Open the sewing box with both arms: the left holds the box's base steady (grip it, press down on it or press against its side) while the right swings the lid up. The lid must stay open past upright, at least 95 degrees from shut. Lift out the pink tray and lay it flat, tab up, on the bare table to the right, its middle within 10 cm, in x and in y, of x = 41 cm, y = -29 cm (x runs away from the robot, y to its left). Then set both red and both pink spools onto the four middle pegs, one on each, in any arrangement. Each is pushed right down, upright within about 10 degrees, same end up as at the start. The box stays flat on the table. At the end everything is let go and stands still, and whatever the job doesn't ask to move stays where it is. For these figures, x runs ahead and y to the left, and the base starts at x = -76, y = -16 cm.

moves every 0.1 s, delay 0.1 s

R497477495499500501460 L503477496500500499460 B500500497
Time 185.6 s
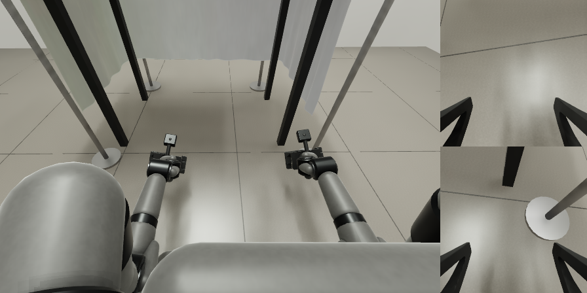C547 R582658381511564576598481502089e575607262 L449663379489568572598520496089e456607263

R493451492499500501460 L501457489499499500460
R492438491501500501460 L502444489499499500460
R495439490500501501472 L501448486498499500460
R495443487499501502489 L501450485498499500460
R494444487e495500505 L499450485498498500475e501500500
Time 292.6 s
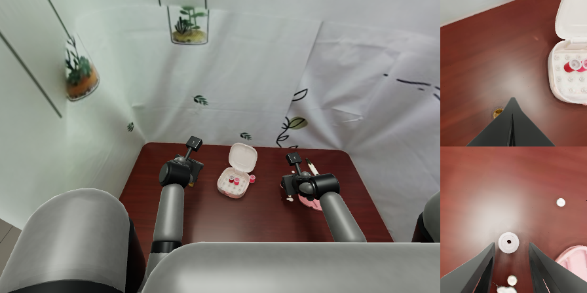C546 R564667359488581557598500522036e572608251 L478649364531576557588499452000e470611252

R497505502
R497502502
R496500502
R496499502
R497499502
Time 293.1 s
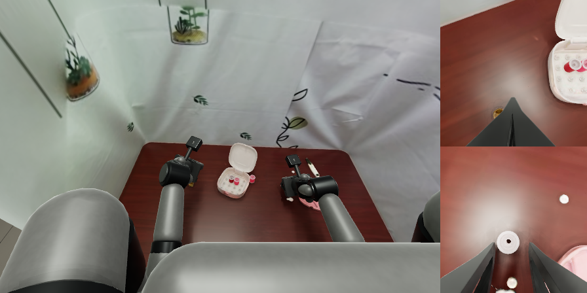C546 R564669359488581557598500522036e572608251 L478649364531576557588499452000e470611252

R498499502
hold
hold
hold
hold
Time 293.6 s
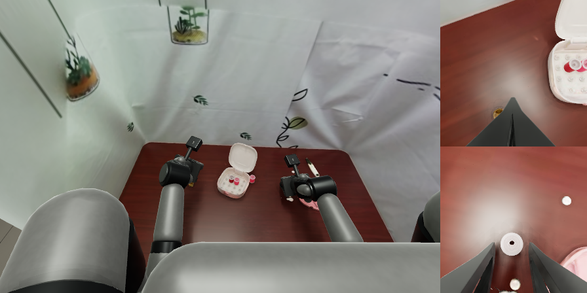C546 R563669359488581557598499522036e571608251 L478649364531576557588499452000e470611252

hold
R500501501
R500501503
R500501502500500500495
R500499502500500500495
R500498502500500500490
R500498502500500500490
R500499502501500500490
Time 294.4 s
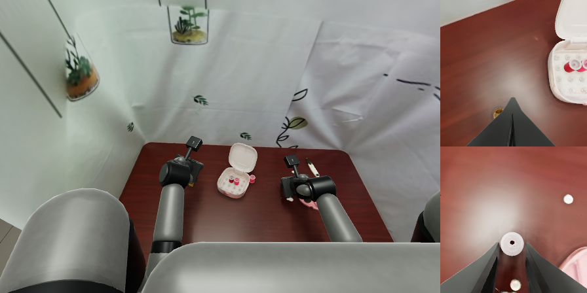C546 R563670359488582557598499522022e571608252 L478649364531576557588499452000e470611252

R500500501500500500490
R500501500500500500490
R500500500500500500491
R500500500500500500495
R500501500500500500495
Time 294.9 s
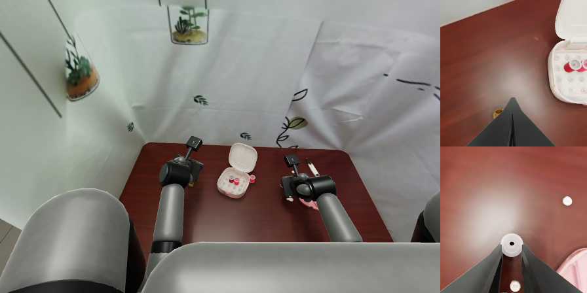C546 R563670360488581557598499522019e571608252 L478649364531576557588499452000e470611252

R500501500500500500495
R500501500500500500505
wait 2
R500482500
R500465500
R487464502
R476479498500499500500
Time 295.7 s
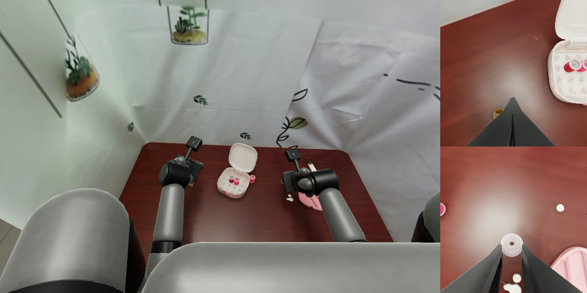C546 R562659361489581558598498521019e571608252 L478649364531576557588499452000e470611252

R476491497
R474496498500499501500
R471500497499499500500
R463501497
R465501498500499501500
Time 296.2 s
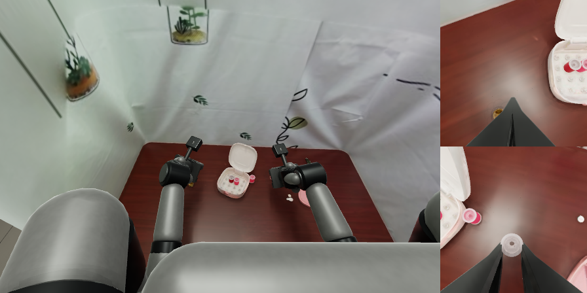C546 R548656360486581557597499524019e567608253 L478649364531576557588499452000e470611252

R467502498500499500500
R465503497
R465503496499499500500
R465503496499498500500
R465504496
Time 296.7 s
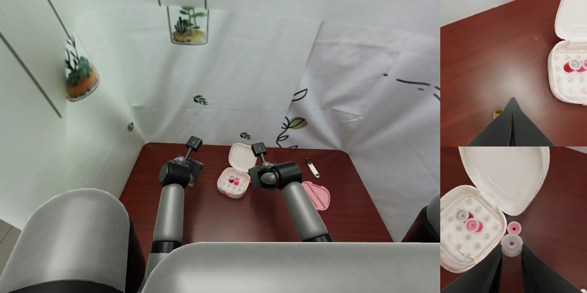C546 R530655360485580557596499527019e558609255 L478649364531576557588499452000e470611252

R468503497
R469501498499499501500
R472502497
R480503497e481501498
R488502498e484501496
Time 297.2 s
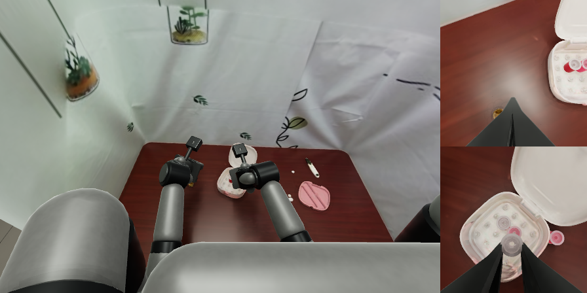C546 R515655359484581556596499529019e550609257 L478649364531576557588499452000e470611252

R487507496
R488510496499499501500
R492508497e498501499 Le500501499
R494506497
R495506499
